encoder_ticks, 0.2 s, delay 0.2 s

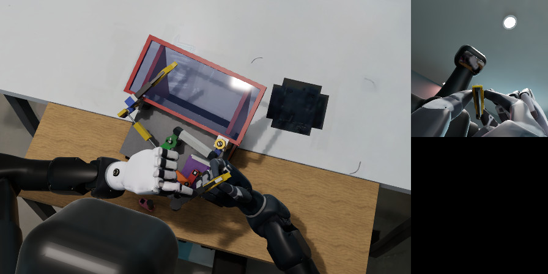R joints -35 -24 41 2 98 6 45, 336 -56 328, -45 14 88, 59 79 17, 11, tips 1 93 167, 1 129 179, -12 97 120, -32 101 120, -51 103 119. L joints -52 41 -61 -26 33 -3 41, 290 -26 342, 10 -98 -18, -9 -19 98, 10, tips -13 113 154, -13 152 159, 5 116 106, 20 117 104, 41 119 105. Camera -16 -147 1315, 39 13 -91, 31 -95 0
1654,1772,2513,2069,3167,2111,2561,11,1,93,167,1,129,179,-12,97,120,-32,101,120,-51,103,119,1452,2512,1357,1749,2419,2010,2520,10,-13,113,154,-13,152,159,5,116,106,20,117,104,41,119,105

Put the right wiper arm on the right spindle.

1651,1774,2509,2082,3166,2107,2574,0,1,93,167,1,130,179,-12,97,120,-32,101,120,-51,103,119,1452,2512,1357,1749,2419,2010,2520,0,-13,113,154,-13,152,159,5,116,106,20,117,104,41,119,105
